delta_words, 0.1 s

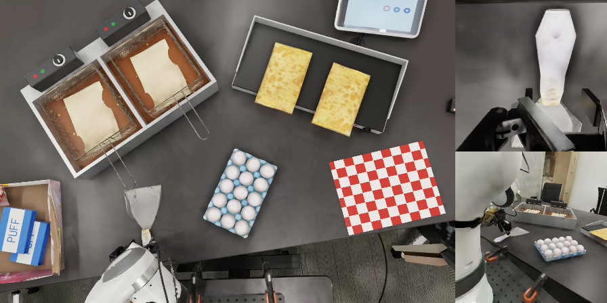R -302 1033 -138, -2 95 32, -99 2 -13, 56. Camera 1072, -5 99 13, 100 5 0

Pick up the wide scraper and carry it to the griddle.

R right 4 down 10 near 2 tipnear 1 ccw 2 tipleft 1 close 1
